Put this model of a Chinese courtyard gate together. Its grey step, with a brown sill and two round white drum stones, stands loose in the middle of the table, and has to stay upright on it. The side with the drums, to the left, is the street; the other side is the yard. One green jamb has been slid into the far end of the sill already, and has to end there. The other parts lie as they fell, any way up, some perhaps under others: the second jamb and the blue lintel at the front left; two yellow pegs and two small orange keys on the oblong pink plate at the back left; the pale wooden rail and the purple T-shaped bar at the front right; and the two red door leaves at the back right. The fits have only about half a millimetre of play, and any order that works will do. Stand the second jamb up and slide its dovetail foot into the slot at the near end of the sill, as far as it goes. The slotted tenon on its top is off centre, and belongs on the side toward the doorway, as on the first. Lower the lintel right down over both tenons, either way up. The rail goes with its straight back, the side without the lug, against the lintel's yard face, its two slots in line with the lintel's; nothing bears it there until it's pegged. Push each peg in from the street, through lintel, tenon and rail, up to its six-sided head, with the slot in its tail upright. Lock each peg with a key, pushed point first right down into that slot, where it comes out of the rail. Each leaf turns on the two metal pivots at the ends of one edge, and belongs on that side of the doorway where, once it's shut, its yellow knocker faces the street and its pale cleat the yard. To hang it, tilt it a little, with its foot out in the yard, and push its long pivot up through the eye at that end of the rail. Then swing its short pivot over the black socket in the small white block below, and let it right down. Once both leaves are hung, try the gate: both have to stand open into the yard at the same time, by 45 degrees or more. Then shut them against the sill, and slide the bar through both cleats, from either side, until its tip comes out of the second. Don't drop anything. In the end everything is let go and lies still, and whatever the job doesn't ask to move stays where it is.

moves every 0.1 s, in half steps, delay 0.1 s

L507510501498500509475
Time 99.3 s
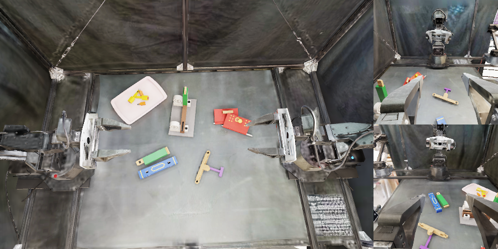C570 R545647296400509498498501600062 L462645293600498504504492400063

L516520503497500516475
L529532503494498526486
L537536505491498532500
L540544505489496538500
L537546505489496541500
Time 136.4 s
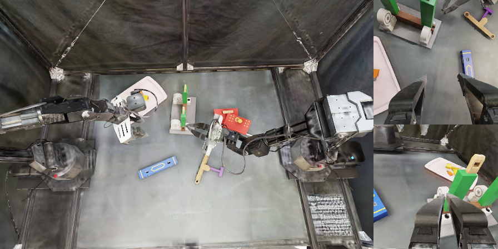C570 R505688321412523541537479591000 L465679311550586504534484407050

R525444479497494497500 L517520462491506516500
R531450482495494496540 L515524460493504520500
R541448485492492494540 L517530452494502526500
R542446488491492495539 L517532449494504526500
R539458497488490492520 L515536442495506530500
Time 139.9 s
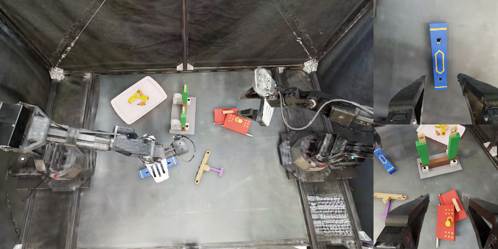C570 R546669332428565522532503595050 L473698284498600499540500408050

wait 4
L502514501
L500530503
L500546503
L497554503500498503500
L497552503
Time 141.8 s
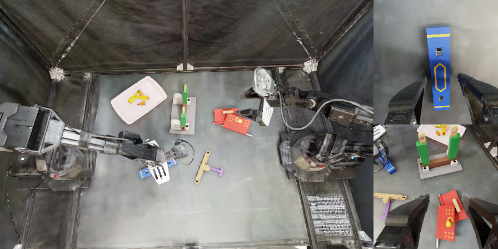C570 R546669332427565522532503595050 L473712284500600499540499408050

L497514503
L496512505
L496512505
L497506503
L497504503
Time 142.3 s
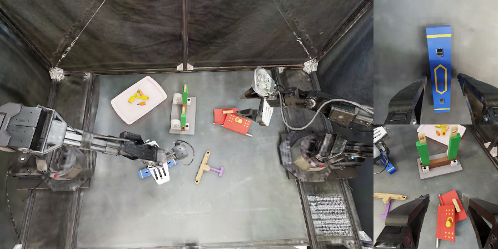C570 R546669332427565522532503595050 L473713284499600499540500408050

L497502503
hold
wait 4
L500500500500500500460
L500500500500500500460
L500500500500500500464
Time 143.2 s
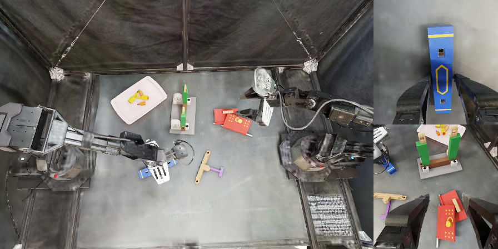C570 R546669332427565522532503595050 L473714284498600499540500409030

L500500500500500500471
L500500500500500500471
L500500500500500500471
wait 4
L500488500
L500476500
L487450494496498502490
L481424489491496498490
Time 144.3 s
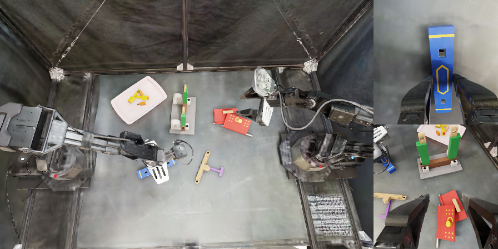C570 R546669332427565522532503595050 L470712284495600499541501409030

L457412477481492497490
L431418467473490498490
L432436463466488500490
L446450462462486499490
L475464468459484496490
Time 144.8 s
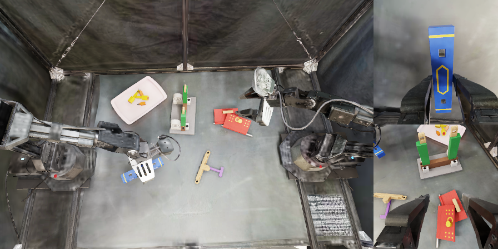C570 R546669332427565522532503595050 L458697278496597476549482415030

L499470473457482492490
L518470479458480488490
L527468484459480486490
L534464487459478484490
L538462493462478480490
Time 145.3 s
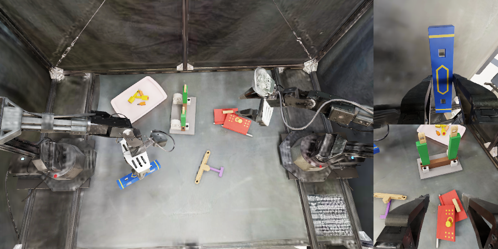C570 R546669332427565522532503595050 L460692275506587451556456430030

L543460499463476479490
L547456506465476476490
L549452513467474474490
L551452520468474473490
L552450528471474470490
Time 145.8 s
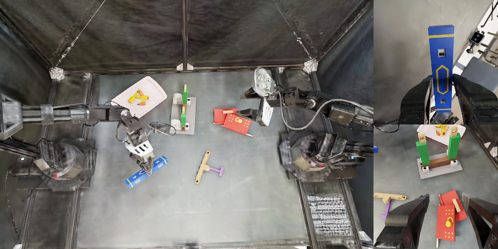C570 R546669332427565522532503595050 L470683279533568434557430457030

L551448536473472470490
L552448544476470469490
L549448550477470468490
L547448559480468468490
L545446564483468467490
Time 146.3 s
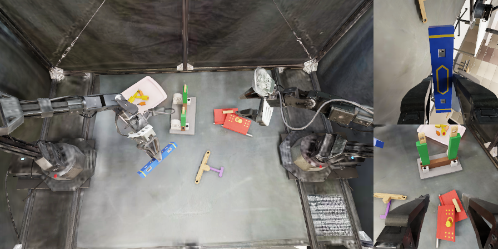C570 R546669332427565522532503595050 L478675288558549435547415478030

L540448568486468467490
L534450571487468468490
L524462552491478477490
L520464554493478478490
L519460561494476476490
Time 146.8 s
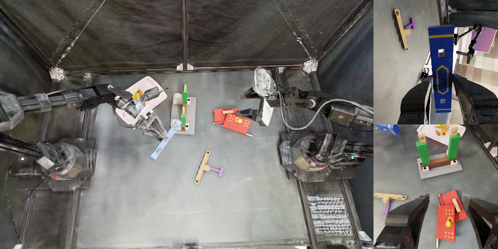C570 R546669332427565522532503595050 L484667301578532446533406493030

L516466555495478478490
L512464563497476479490
L511464567497474476490
L511466562497476479490
L517474567498476480490
